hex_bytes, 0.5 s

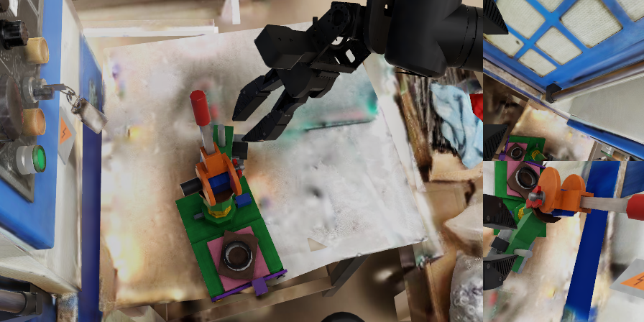R 9 857 399, -55 79 -25, -38 3 92, 34. L -209 511 -73, -32 84 44, 81 0 59, 108. Camera 1039, 0 93 37, 100 0 0

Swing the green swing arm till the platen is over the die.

8978A27BA85485D760B1C800800800800800800000
